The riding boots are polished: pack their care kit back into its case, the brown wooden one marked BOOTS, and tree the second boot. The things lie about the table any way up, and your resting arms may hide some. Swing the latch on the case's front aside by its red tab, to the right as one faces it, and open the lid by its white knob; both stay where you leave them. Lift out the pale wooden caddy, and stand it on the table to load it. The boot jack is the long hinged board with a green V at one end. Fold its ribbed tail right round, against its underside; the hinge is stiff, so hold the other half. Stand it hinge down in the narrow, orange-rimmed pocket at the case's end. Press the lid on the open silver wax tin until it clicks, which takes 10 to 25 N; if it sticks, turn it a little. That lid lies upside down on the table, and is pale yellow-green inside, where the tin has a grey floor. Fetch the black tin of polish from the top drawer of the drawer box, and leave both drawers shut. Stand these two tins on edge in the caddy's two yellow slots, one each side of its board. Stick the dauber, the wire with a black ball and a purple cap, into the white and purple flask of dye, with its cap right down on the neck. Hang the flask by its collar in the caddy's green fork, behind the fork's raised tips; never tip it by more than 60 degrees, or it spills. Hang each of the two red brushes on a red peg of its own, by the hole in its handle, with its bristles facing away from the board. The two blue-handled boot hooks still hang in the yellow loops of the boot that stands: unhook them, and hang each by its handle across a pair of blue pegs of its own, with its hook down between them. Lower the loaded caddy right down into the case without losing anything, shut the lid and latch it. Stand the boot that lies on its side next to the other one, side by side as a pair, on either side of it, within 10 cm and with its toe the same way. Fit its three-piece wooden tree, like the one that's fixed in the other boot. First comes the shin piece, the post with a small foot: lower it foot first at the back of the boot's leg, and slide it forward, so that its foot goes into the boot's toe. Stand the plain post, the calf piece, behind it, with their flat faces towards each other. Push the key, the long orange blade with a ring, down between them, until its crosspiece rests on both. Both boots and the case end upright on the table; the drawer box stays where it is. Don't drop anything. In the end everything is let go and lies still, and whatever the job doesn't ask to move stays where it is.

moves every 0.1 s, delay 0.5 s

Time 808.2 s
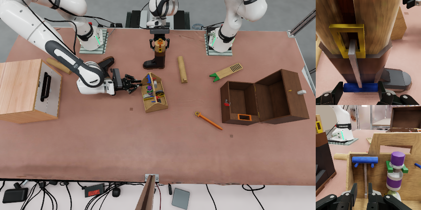C571 R472705357590535526527503404023e354595396 L502712418502576436400500497061e584577438

hold
hold
hold
hold
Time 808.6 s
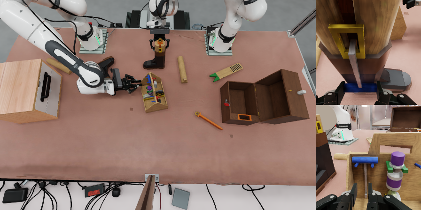C571 R472705357590535526527503404023e354595396 L502712418502577436400500497058e584577438

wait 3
L500495500
L500490501
L500488503
L500486504
L502487504
L503488503
L504488502
L504488502
L504488502
L504488502
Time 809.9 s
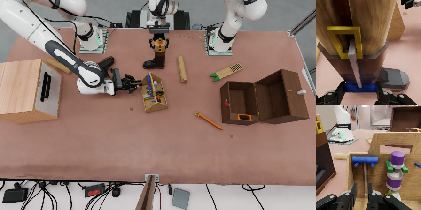C571 R472705357590535526527503404023e354595396 L501711419501577436400500497058e584577438

L504489502
L504490501
L504492500
L505496500
L505500500
L504503501
L502503500
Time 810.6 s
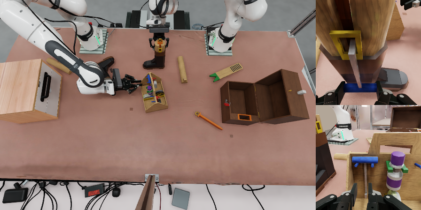C571 R472705357590535526527503404023e354595396 L501710419501577436400500497058e585576439

L501502501
L501502501
L501502500
L500502500
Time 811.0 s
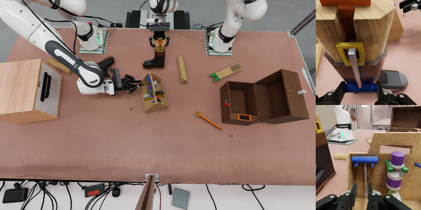C571 R472705357590535526527503404023e354595396 L502708419501577436400500498058e586575440

L500502499
hold
hold
hold
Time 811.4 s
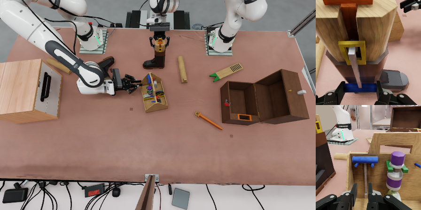C571 R472705357590535526527503404023e354595396 L502708419502576436400501498058e586575440

hold
hold
hold
hold
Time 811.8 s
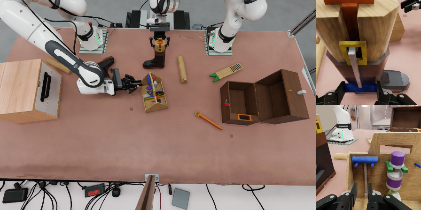C571 R472705357590535526527503404023e354595396 L502708419502576435400501498058e586575440

hold
hold
hold
L499501504
L498502506
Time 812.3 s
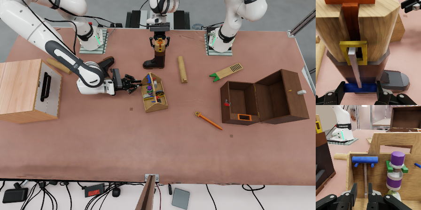C571 R472705357590535526527503404023e354595396 L502708419502576435400501497058e586575440

L498502509
L498502510
L499502508
L500502504
L500502501
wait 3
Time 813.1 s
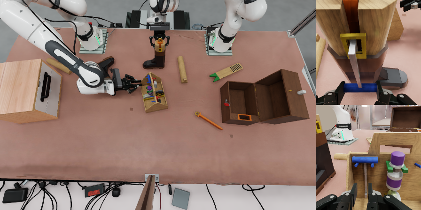C571 R472705357590535526527503404023e354595396 L502708421501576435400500498058e586575441

hold
L500502500
L499502501
L498501501
L498500501
L498500501
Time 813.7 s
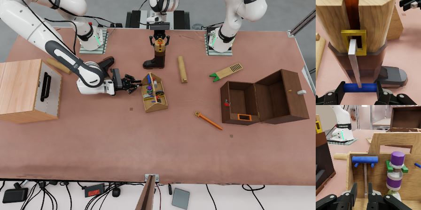C571 R472705357590535526527503404023e354595396 L502708422501576435400500498058e586575441

hold
hold
hold
hold
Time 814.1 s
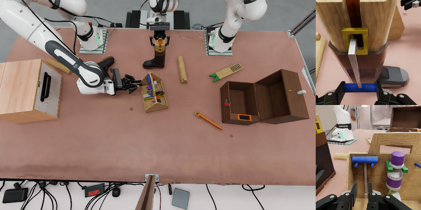C571 R472705357590535526527503404023e354595396 L502709422502576435400500497058e585575441

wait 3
R497490498504500499500 L500499509
R495481496508501499500 L500498519
R490466492516502499500 L500489528
R485455489521503499500 L499481532500502500490
R480449487525503500500 L498462528499505499490
R476449486526503500500 L498444521499508498490
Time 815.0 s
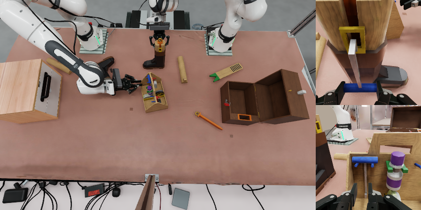C571 R472705357590535527527503404023e354595397 L502709422502576436400500497058e585576441

R474453487527502501506 L498425514498512496490
R474457489527501501506 L498412508497515496490
R480473493520500501505 L500430501496512498490
R482475493520500501500 L502430498496513498490
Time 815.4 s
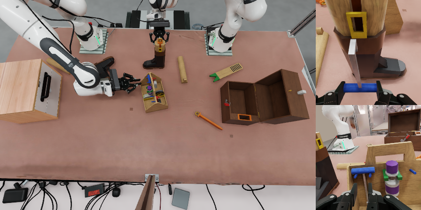C571 R471696355591528529525517405023e353593399 L502707431503578437400501497058e586575443

R482474493522499501500 L503431497496515496490
R482473493522499501500 L503435495497516494490
R481474491521499501500 L501435493496517494490
R481477491519499502500 L500437492496517495490
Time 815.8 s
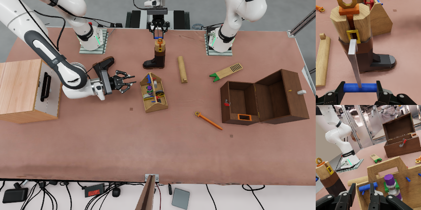C571 R466681351592520532523538411029e351588403 L500694438501579439400505504058e592571449

R485485494514498502500 L500452491496513496490
R484482494517498502500 L498448488496515495490
R483477493521497502500 L496442486496519493490
R482471491525497502500 L494436482495522491490
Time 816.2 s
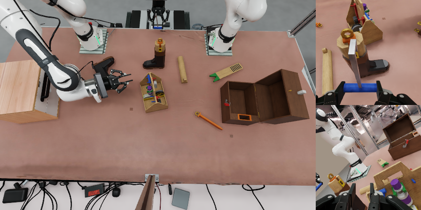C571 R462671349593512536523558422029e350588404 L499673440496578438402510519058e606566460

R481468489526496502500 L493432479494524490490
R483468488527496502500 L493436478492525490490
R485468489527496502500 L493442477492525490490
R490469490528495501500 L493449475491525490490
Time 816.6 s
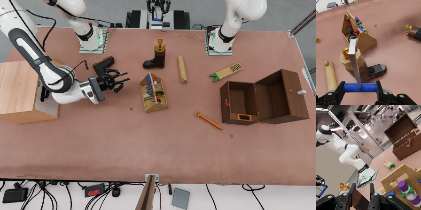C571 R460665347592507538523569431029e348588404 L498661440492577437406515531058e614565466

R493468491528495501500 L492454473491525490490
R503468494527496500500 L490459470490526490490
R512469497526496499500 L489461468488526491490
R519475500520497499500 L488463465486525491490
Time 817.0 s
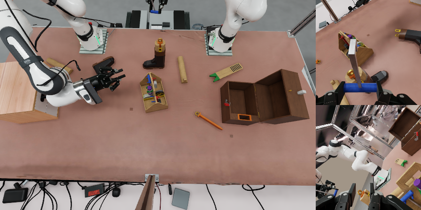C571 R456654346591499542523584451029e347588404 L495644435486576436417526549058e620564469

R523481503515498499500 L488464463484525491490
R517489500510499498500 L489467461483525491490
R509495496507501498500 L489470459482525491490
R502500492505502499500 L490473457481524491490
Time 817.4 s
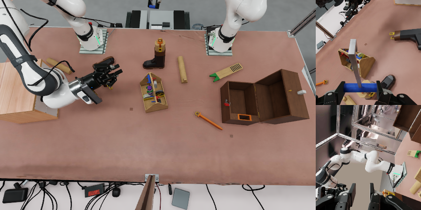C571 R455643346588490546522595479029e347588404 L492631427480574435437541566058e624564470

R499501490504502499500 L491477455480523491490
R498502490504502499500 L492481454479522491490
R498502490503502499500 L492484453478522491490
R498502490503503498500 L491488453477521490490
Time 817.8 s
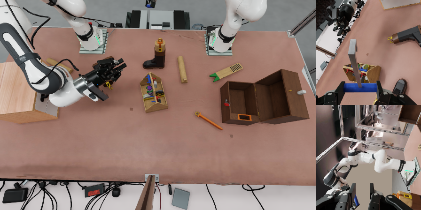C571 R461637349586485548522597492029e349588404 L488624418472569434458553573058e625564469

R498501491502502498500 L491491453477521490490
R499500494 L489495453477520490490
R500499497 L488499452477520490490
L487503451477519490490
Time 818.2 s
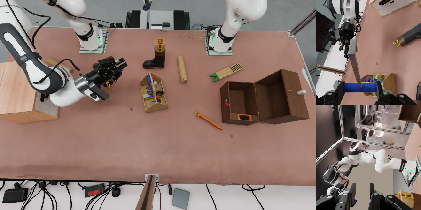C571 R462636349586484548521597493029e349588404 L484619406464561430479568570058e625564467

L487506451477518490490
R501501502 L490506465484513493490
R500501502 L489507466485512495490
R500502502 L487505465483512495490
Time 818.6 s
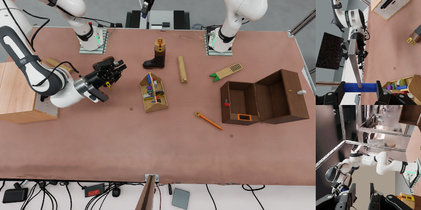C571 R461637347587482546523597495029e348589403 L482616394457551425494581558058e624564466

R499502502 L488504469485511496490
R499502503 L488510465485510496490
R500502503 L487513462484511496490
R499502503 L488513462485510496490
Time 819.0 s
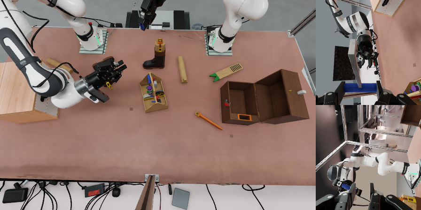C571 R461636346587480546524597496029e347590402 L479618379450538422511592538058e619564461

R499502503 L489517459486508496490
R500502502 L489518457486507496490
R500502502 L489519456486507496490
L491516466490505497490
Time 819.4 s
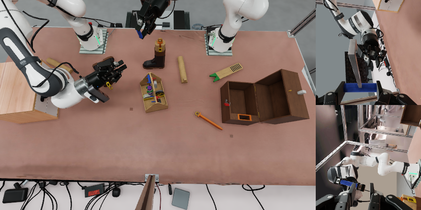C571 R461636346587480546524597496029e347590402 L477619369445526421516596521058e615564456

L492517469493504497490
L493515473495504498490
L494513475496504498490
L496513477497504498490
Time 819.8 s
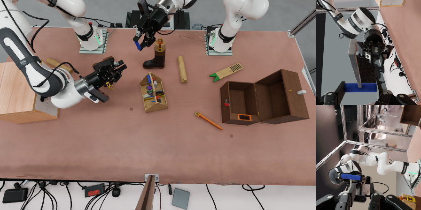C571 R461637346587481546524597495029e347590402 L474624357440516421520598505058e609565448

L497512480497503498490
L498508486497503498490
L498508488498503498490
L498507490498503498490
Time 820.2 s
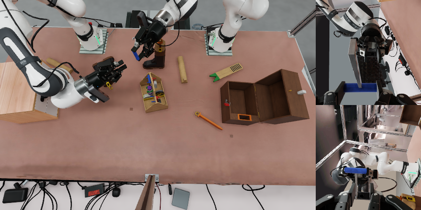C571 R461637346587481546524597495029e347590402 L472628348439512421521598499058e605567441

L499507490498503498490
L499508489498503498490
L499508489498503498490
L499508489499503499490
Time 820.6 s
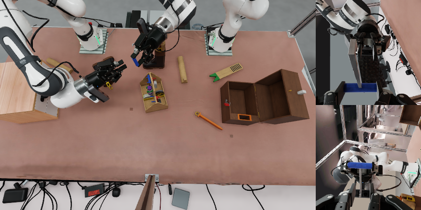C571 R461636346587482546523597495029e347590402 L472631343439511421522598497058e603569437

L500507492499503499490
L500505494498503498490
L500504496498503498490
L500503497498503498490
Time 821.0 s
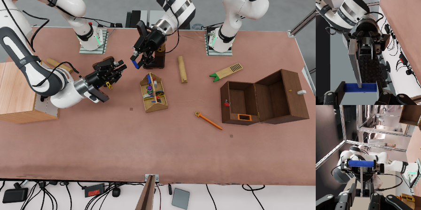C571 R461637346587482546523597495029e347590402 L471632341439511422522598497058e601569436

L501503498498503498490
L501503498498503498490
L501504498499502498490
L501504499
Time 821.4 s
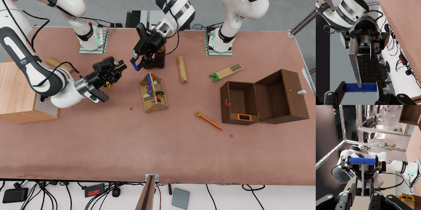C571 R461637347587482546523597495029e347590402 L471633339439511422522598497058e601570434

L500503500
hold
hold
hold
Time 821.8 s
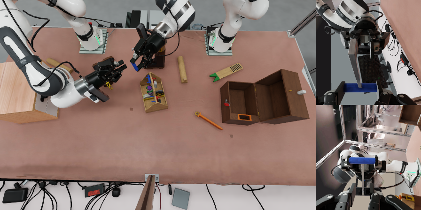C571 R461637347587482546523597495029e347590402 L471633339438510422522597495058e601570434

hold
hold
hold
hold
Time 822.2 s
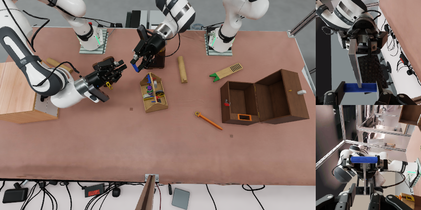C571 R461637347587482546523597495029e347590402 L471634338438511423523597495058e600570434

hold
R509497504
R517496508
R524494511
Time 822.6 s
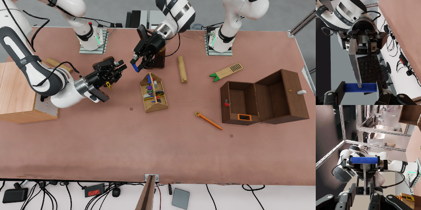C571 R461637347587482546523597495029e348590402 L471634338437511423523597495058e600570434

R527493511
R525492510
R520493508
R514493505
R511494503
R510494502
R510494502
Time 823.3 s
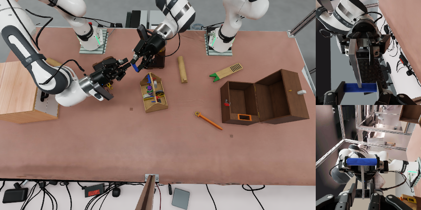C571 R467637350586483547522597495029e350589403 L471634338437511423523597495058e600570434

R511494503
R511493503
R509494502
R507494501
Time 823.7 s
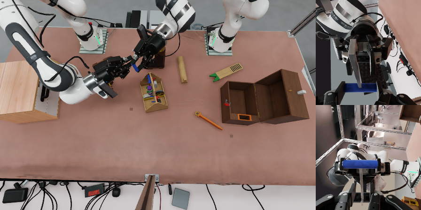C571 R471636352586483548522598495029e351588403 L471634338437511423523597495058e600570434

R504495499
R503495499
R503495498
R502495499
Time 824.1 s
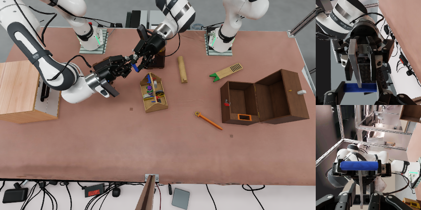C571 R473636353586483548522597495029e352588403 L471634338437511423523597495058e600570434

R501497500
R500498500
R498499500
R498499500
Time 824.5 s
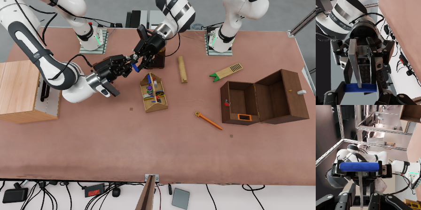C571 R474635353586483547522597495029e353588403 L471634338437511423523597495058e600570434

R497499499
R498499499
hold
hold
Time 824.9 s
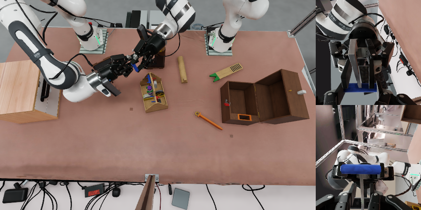C571 R475634353587482546523597495029e353587404 L471634338437511423523597495058e600570434

hold
hold
hold
R500500500500499500470
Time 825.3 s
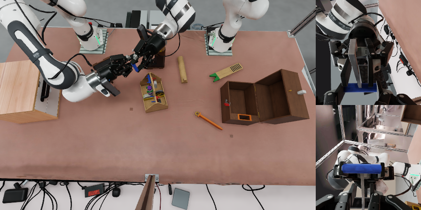C571 R475634353587482546523597495029e352587404 L471634338437511423523597495058e600570434

R500500500500499500470
R500500500500499500472
R500500500500499500487
R500500500500499500495
R500500501500499500495
R500500500500499500495
